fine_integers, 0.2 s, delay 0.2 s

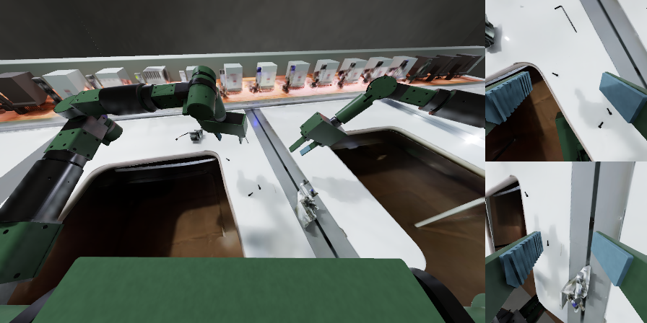R 554 -226 919, 9 50 -86, 22 -85 -48, 59. L 597 50 942, 44 -12 -89, -24 -97 1, 86. Base. Head 0 46. Camera 138 -1 1283, 69 0 -72, 0 -100 0
55357,-22614,91860,-26066,-2535,-1953,5880,59698,4982,94174,29715,-3556,7184,8600,0,0,0,1,7989

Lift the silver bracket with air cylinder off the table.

48214,-28786,92540,-24776,-2230,-277,5783,53531,-2518,95454,29585,-3171,7828,8572,-4,-8,5,-1,7966
